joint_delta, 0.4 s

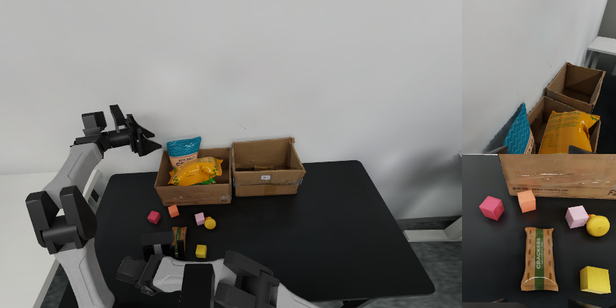R joints 77 145 117 -42 47 64, 213 198 72, 77 6 -64, 8 -100 1, 74. L joints 12 121 110 -22 66 28, 542 270 321, 54 -81 -22, -83 -56 3, 73. Camera -76 -43 887, 70 4 -72, 2 -100 -4

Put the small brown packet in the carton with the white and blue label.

R500516513494494507501 L500500500500500500501
